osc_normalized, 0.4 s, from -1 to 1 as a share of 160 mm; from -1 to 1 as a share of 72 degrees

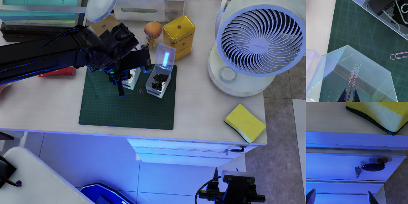R 367 -227 -13, 74 45 -50, 51 -86 -2, 53. L 435 178 57, 31 3 -95, -68 -69 -24, 6. Camera 219 -117 735, 26 23 -94, 57 -82 -5

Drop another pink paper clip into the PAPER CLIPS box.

[0.000, 0.000, 0.000, 0.000, 0.000, 0.000, -0.21, -0.003, 0.000, -0.005, 0.001, 0.000, -0.002, 1.00]
